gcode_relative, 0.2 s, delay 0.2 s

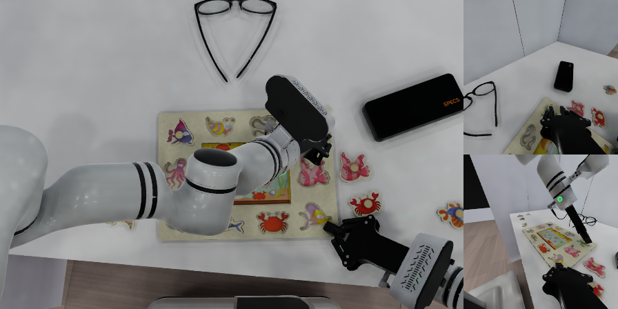R 222 -126 20, 42 72 -56, 86 -50 0, 0. L 374 -105 48, 40 -47 -78, -76 -65 0, 24. Camera 151 2 852, 23 4 -97, 1 -100 -4

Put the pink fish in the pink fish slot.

T2 G91 G1 X-20.9 Y-9.3 Z-0.7 A0.3 B0.4 C-5.6 S24.4
